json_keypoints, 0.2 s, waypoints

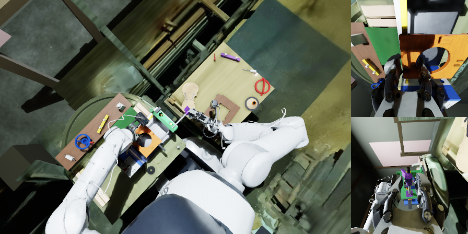R 259 -310 148, 98 18 -5, -5 0 -100, 32. L 391 -18 154, 0 -17 -98, -100 0 0, 39. Camera 231 -151 1132, 7 -8 -99, -73 -68 0
{"right": {"points": [141.7, -331.9, 154.0, 260.8, -310.0, 173.8, 258.1, -309.9, 121.9]}, "left": {"points": [390.4, 2.7, 272.6, 361.1, -18.2, 154.4, 420.2, -18.2, 154.5]}}

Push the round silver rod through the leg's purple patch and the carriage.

{"right": {"points": [139.8, -336.6, 160.6, 260.1, -315.9, 174.8, 254.6, -315.8, 122.2]}, "left": {"points": [390.1, 2.8, 272.7, 380.6, -18.1, 154.4, 400.6, -18.1, 154.5]}}
